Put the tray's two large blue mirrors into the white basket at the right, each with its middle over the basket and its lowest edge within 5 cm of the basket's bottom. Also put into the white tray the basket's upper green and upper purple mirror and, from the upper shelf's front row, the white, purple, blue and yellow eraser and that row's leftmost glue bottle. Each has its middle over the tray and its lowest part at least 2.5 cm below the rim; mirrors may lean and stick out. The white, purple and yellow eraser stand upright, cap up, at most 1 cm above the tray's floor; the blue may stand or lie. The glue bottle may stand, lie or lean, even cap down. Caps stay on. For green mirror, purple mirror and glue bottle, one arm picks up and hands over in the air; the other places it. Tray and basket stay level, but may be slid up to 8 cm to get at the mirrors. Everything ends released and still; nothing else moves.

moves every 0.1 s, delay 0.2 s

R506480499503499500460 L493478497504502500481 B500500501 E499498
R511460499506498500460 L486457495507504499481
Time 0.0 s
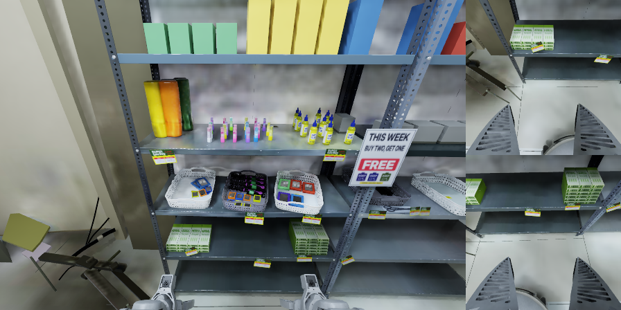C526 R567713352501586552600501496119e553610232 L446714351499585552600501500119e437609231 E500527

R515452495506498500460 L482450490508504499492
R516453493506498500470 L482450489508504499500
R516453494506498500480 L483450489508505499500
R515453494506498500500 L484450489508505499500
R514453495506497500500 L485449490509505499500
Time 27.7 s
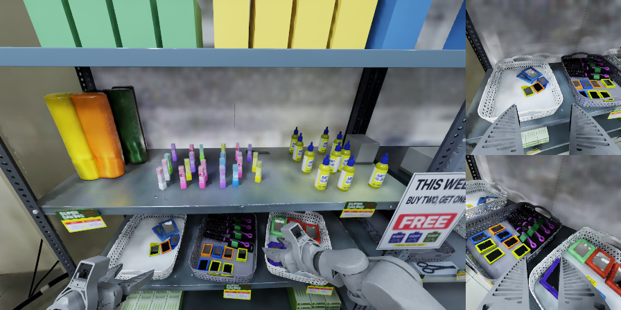C527 R537657370467564569584487553061e596607237 L423653342514559580598501482099e420592192 E500527

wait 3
R503501504500502501500e496502499
R511504514501508502500e483508499
R522509526501517503500e465515500
R528514531500523504500e448519502
R527522527498526506500e436518503
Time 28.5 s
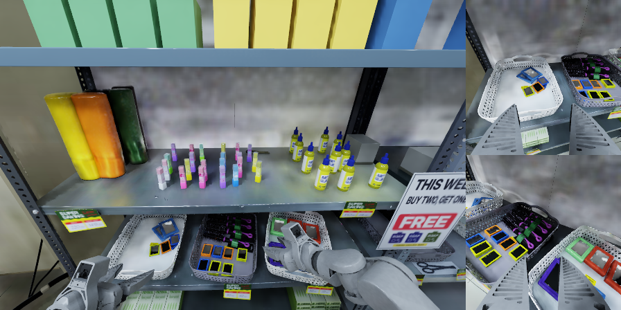C527 R539659373471563572588488546061e591609237 L423653342514559580598501482099e420592192 E500527

R520530517495527507500e430513505
R511535505493525506500e431506506
R502533497492520506500e437500506
R496527493493515505500e450496506
R494517494495510503500e469496504
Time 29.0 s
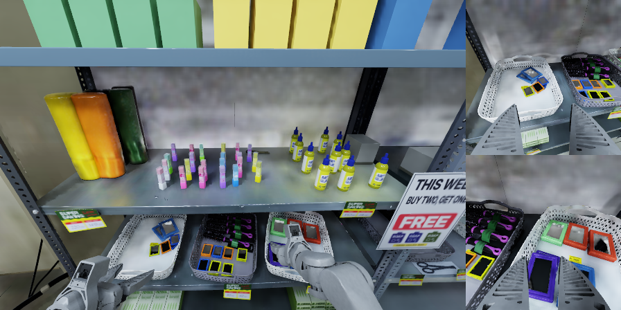C527 R550673381498568574600497506061e563615239 L423653342514559580598501482099e420592192 E500527

R498507497498504501500e486498502
hold
R503502500
R503502499
R504502499
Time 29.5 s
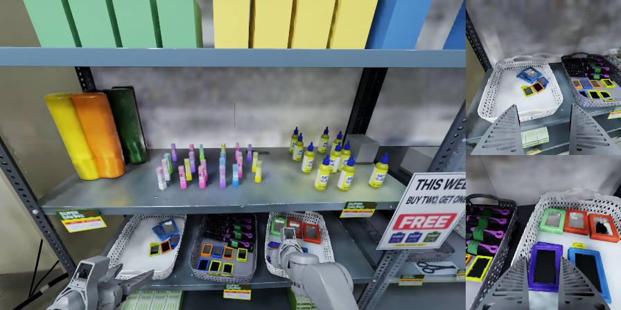C527 R547678380503571570600500495061e550614240 L423653342514559580598501482099e420592192 E500527

R504501500
R502501500
hold
hold
hold
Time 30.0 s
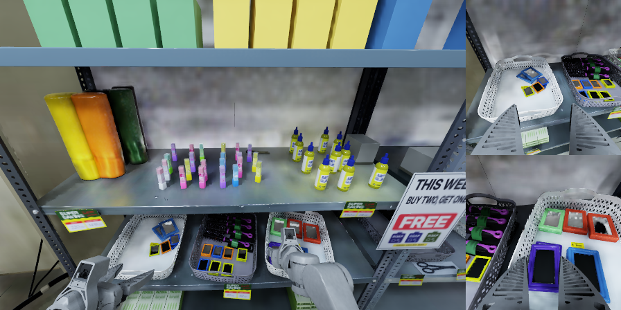C527 R548679380504571570600500495061e550614240 L423653342514559580598501482099e420592192 E500527

R501503500498502500515
R502505501497503501515
R501504503497503501508
R500503503
R498503502
R500503502
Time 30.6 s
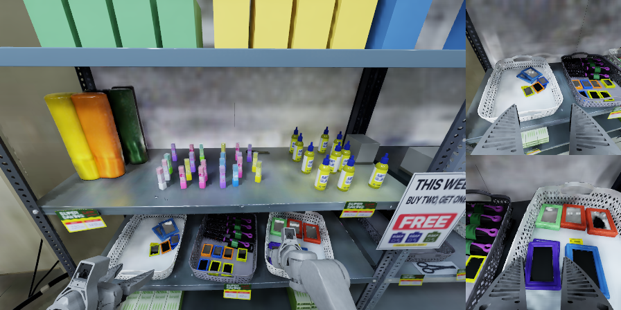C527 R549681379506574567600500491075e548614242 L423653342514559580598501482099e420592192 E500527

R500502502
R499502502
R499501502
R499501502
R499501502
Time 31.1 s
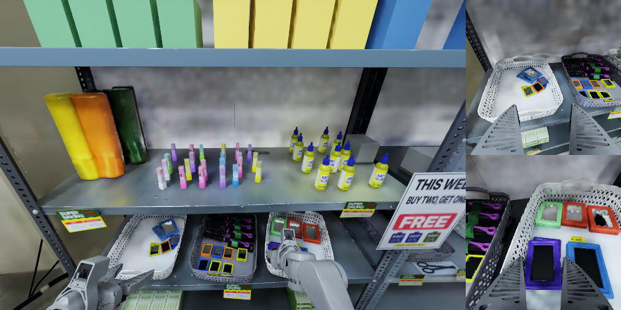C527 R549683379506574567600501491075e547614243 L423653342514559580598501482099e420592192 E500527

R499501502
R499501502
R499501502
R499501502
R499501501
